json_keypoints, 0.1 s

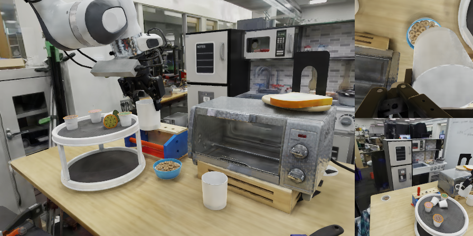R 509 27 268, 31 2 -95, -4 100 0, 72. Camera -31 -427 433, 81 52 -28, 53 -85 -5
{"arm": {"points": [471.6, 24.7, 382.2, 510.4, -19.3, 267.9, 506.7, 72.6, 268.2]}}

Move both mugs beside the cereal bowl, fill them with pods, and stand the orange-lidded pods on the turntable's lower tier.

{"arm": {"points": [500.8, -39.8, 331.2, 534.8, -82.0, 217.5, 542.0, -5.7, 217.1]}}
